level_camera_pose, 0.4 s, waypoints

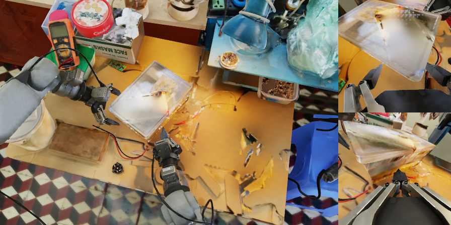R -19 942 323, -14 41 90, 94 -23 25, 0. L -164 940 390, 67 74 -8, -10 -3 -99, 100. Camera 992, 0 93 38, 100 0 0
R495735331486541590594477525000 L459735347567574492490497401100

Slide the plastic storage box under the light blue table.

R500735329484541590593477528000 L462736349566575497499497400100
